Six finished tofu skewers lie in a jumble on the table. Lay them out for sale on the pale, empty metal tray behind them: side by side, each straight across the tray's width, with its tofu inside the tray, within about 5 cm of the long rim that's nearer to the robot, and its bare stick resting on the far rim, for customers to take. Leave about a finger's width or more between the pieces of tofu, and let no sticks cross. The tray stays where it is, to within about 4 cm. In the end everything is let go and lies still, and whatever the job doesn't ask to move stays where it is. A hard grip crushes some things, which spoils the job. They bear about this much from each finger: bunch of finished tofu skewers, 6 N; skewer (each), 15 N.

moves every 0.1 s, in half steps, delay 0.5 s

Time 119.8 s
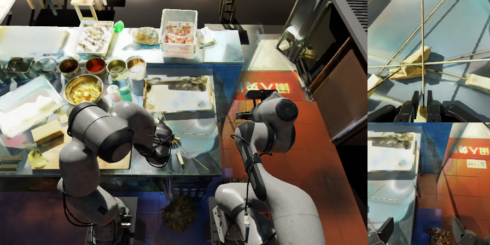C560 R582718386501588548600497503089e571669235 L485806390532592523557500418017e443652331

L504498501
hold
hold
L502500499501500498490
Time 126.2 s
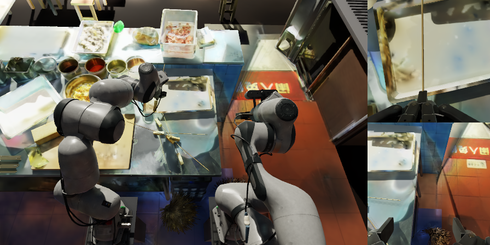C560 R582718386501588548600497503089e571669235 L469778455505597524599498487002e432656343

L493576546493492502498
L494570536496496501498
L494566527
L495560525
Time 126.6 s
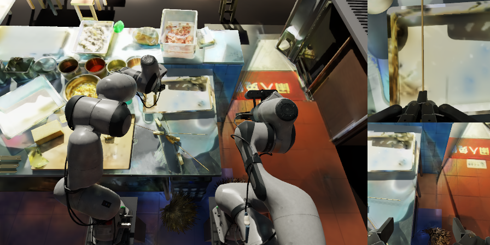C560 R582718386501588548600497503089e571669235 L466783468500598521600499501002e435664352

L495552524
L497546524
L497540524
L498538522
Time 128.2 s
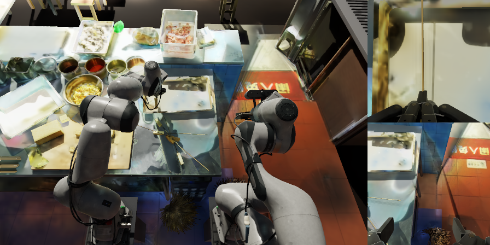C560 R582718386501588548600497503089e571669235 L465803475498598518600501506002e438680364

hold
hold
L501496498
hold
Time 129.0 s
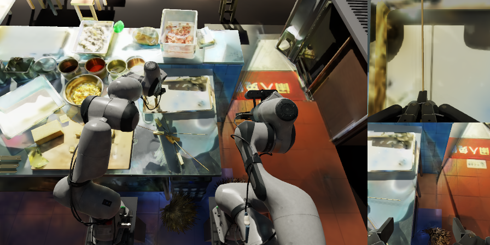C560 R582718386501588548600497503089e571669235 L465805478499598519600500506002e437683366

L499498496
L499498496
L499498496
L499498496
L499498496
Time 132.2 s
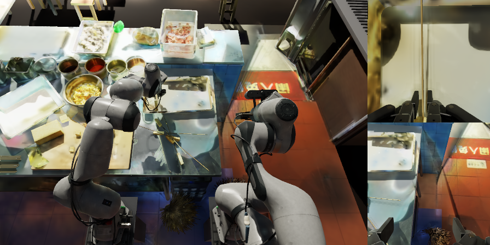C560 R582718386501588548600497503089e571669235 L464811479499598518600500505017e437687368

L500432494
L500408492
L498396485
L496392478493500502500
L495422474493500502500
L495454469493500502500
L495482469491500502500
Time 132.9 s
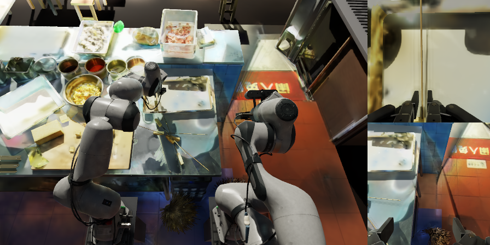C560 R582718386501588548600497503089e571669235 L465806481499598520600500505017e437685367

L495500467491498502500
L495502467491498502500
L496500472494498500500
L499496477
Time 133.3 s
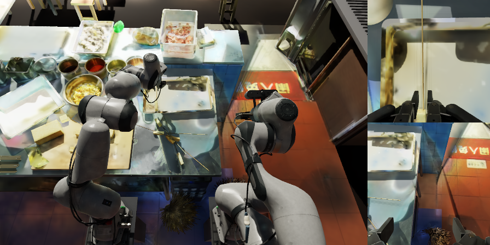C560 R582718386501588548600497503089e571669235 L465793483499598521600499505017e436680364

L499492481
L500490487
L502492494
L501496498
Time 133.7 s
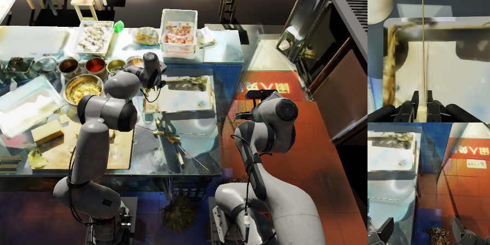C560 R582718386501588548600497503089e571669235 L465792482499598520600500505017e436678364

hold
L501504502
L501504502
L501504504
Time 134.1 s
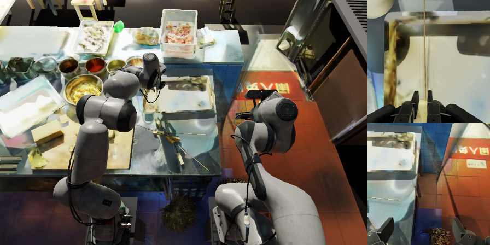C560 R582718386501588548600497503089e571669235 L464792479499598518600500505017e436677363

L503502505
L503502505
L503502505
L501502504
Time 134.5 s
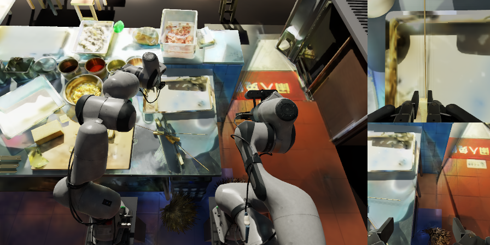C560 R582718386501588548600497503089e571669235 L464791478499598518600500506017e436676362

L500502506
L500502506
L500502506
L500502506
L500502506
L500502506
L502502501500510500500
L502502494502520501500
L504502487502534501500
L502500478502546501500
L500500471502554499500
L496494463502558499500
L494488458502562499500
L495484455502562501500
L496482451502564501500
L496484449504564501500
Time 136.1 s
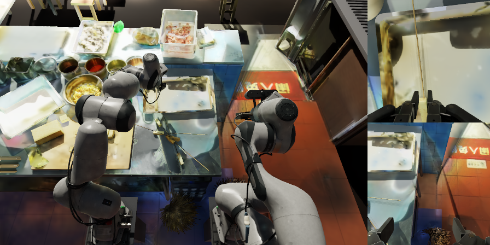C560 R582718386501588548600497503089e571669235 L466792478501598518600500492017e435676362

L496484449504564501500
L494486448504564501500
L494486450504564501500
L494486450504562501500
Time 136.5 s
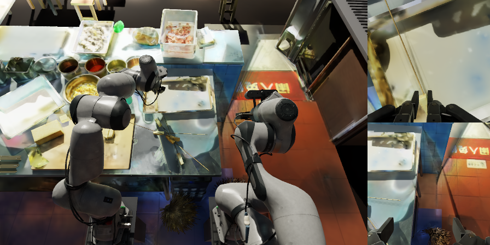C560 R582718386501588548600497503089e571669235 L467793474508598516592499462017e430674362

L493486452504562501500
L494486450504564501500
L494486450504564501500
L494486448504564501500
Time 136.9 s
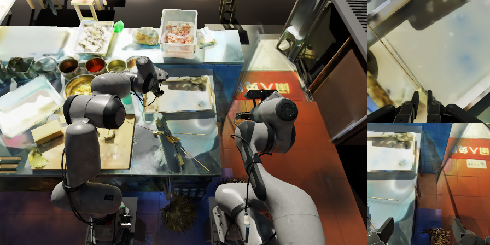C560 R582718386501588548600497503089e571669235 L468792469513598514580498440017e426672361

L493488448504564501500
L491488445501564502500
L492488443501564502500
L490488443501564504500
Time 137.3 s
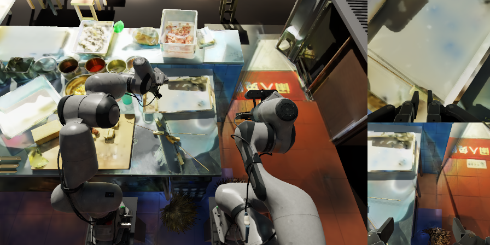C560 R582718386501588548600497503089e571669235 L468792465518598511560498420017e422670360

L490486443501564504500
L488488442500566506500
L486488442500566506500
L486490442500566506500
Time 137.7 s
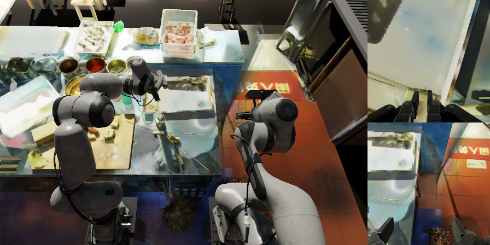C560 R582718386501588548600497503089e571669235 L470792461523597507531499405017e418669359

L484490441500566506500
L484492441500566506500
L484494441500566506500
L484496441500566506500
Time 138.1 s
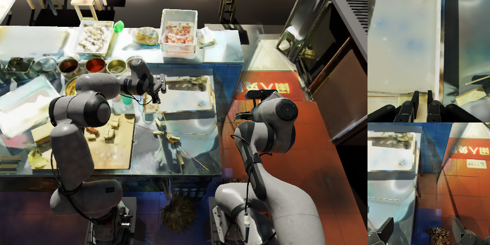C560 R582718386501588548600497503089e571669235 L471791455525597501503500400017e415668359

L487498440500566506500
L487500440501566504500
L487504438499566504500
L485508437499566504500
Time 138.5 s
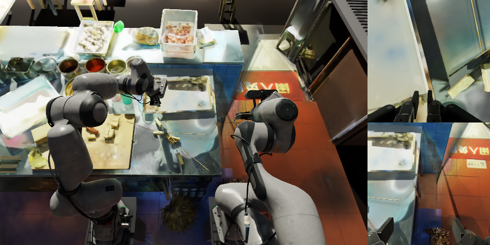C560 R582718386501588548600497503089e571669235 L471791451525597495478501402017e413668359

L485510439500558506500
L485512445500548506500
L486512450500540506500
L484510456501534504500
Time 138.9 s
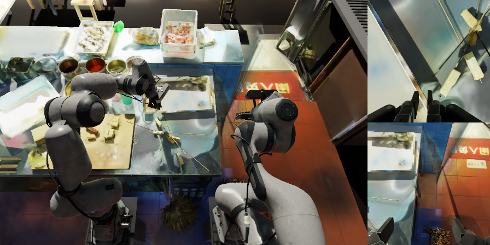C560 R582718386501588548600497503089e571669235 L472791444523597489451501413017e411668358

L482508461501530504500
L481508465500526506500
L481506467500524506500
L482506468500522506500
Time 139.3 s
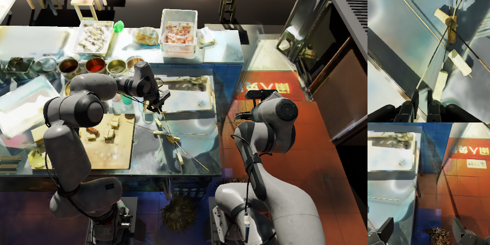C560 R582718386501588548600497503089e571669235 L473793438520597484432502427017e410667358

L484504470501520504500
L482502476501516504500
L480500482501514504500
L479498486500512506500
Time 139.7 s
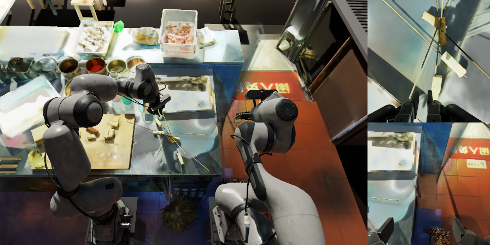C560 R582718386501588548600497503089e571669235 L473795434518597482425502434017e410667358

L481498486500512506500
L483498487500512506500
L485496487501508504500
L488496490501506502500
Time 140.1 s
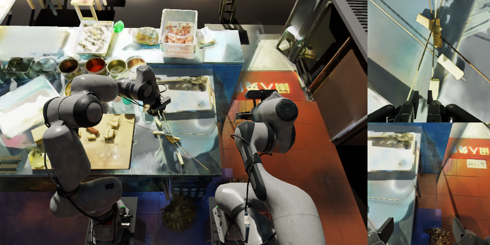C560 R582718386501588548600497503089e571669235 L474796432518596480422502438017e410667358

L490496493
L493496496
L497494497
L500494500
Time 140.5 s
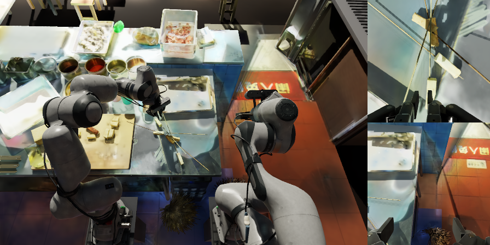C560 R582718386501588548600497503089e571669235 L472796431516597480420501441017e410667357

hold
hold
hold
hold
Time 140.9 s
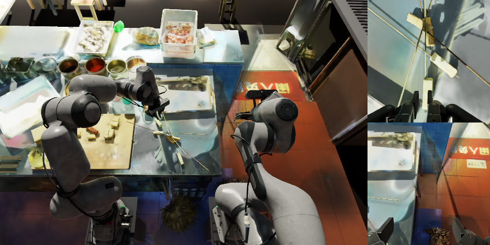C560 R582718386501588548600497503089e571669235 L471796430515597480419500442017e409667357

hold
hold
hold
hold
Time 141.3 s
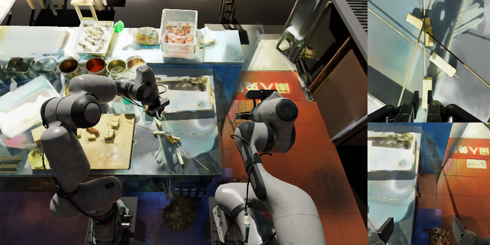C560 R582718386501588548600497503089e571669235 L471795430514597480418500442017e409666356

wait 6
L509514484505496489500
L515526469511492476500
L523538457519488464500
L521540452520490460500
L511532455521492464500
L512526468516494474500
L516522482513496479500
L521518492510496482500
L525516499509498484500
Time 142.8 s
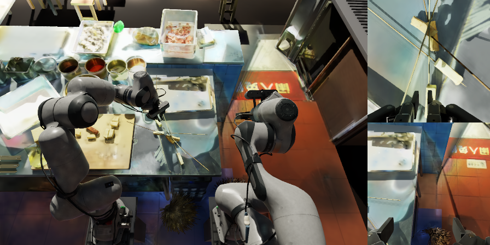C560 R582718386501588548600497503089e571669235 L474799427524596485421511439017e406666356

L522510502508498488500
L519510506507498490500
L517510507507498492500
L514512508506500493500
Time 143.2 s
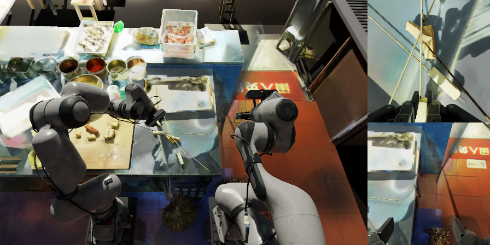C560 R582718386501588548600497503089e571669235 L474805421535593492425523438017e400666354

L514514508506500493500
L512512510506500495500
L510508509506500495500
L507506511506500495500
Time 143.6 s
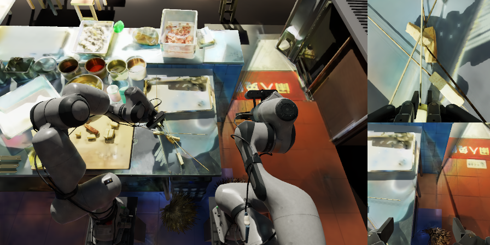C560 R582718386501588548600497503089e571669235 L476807421538592494426526438017e399668356

L507504512506500495500
L507504512507500496500
L507502512507500496500
L503504509
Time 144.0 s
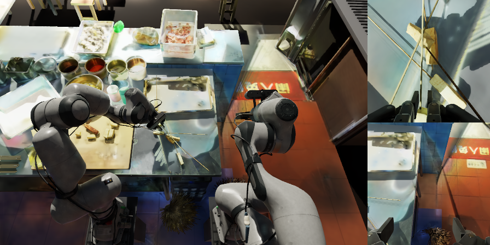C560 R582718386501588548600497503089e571669235 L477808420539592494427527437017e399669357

L503504505
hold
hold
L501498498499500502490
